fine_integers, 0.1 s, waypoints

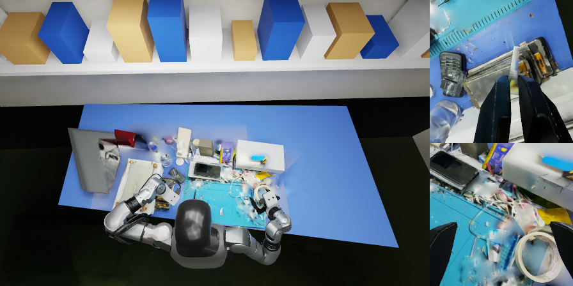R 177 -268 204, 73 37 -57, 41 -91 -5, 82. L 191 168 151, -6 -10 -99, -81 59 -1, 8. Camera 18 -40 1157, 41 -2 -91, -1 -100 2
17705,-26827,20400,-25398,-5188,-13054,8180,19091,16839,15075,13812,-27046,928,804

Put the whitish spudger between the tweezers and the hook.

17701,-26821,20403,-25399,-5198,-13050,8180,18750,15854,14435,13122,-27605,691,0
